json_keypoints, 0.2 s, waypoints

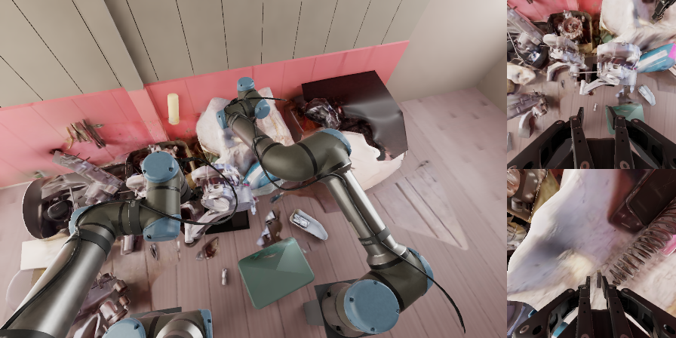R 856 -94 395, -1 0 -100, 67 -74 0, 25. L 380 175 623, 17 3 -99, 17 -99 0, 51. Camera 15 -6 1387, 52 -7 -85, -14 -99 0
{"right": {"points": [856.9, -93.3, 514.7, 840.9, -77.0, 394.8, 871.1, -110.5, 394.7]}, "left": {"points": [359.5, 171.2, 741.6, 385.8, 140.0, 623.3, 373.8, 209.4, 623.4]}}

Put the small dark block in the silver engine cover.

{"right": {"points": [856.4, -98.2, 515.3, 841.3, -82.1, 395.3, 870.7, -115.2, 395.3]}, "left": {"points": [358.8, 171.0, 741.6, 386.1, 139.8, 623.5, 373.2, 209.7, 623.4]}}
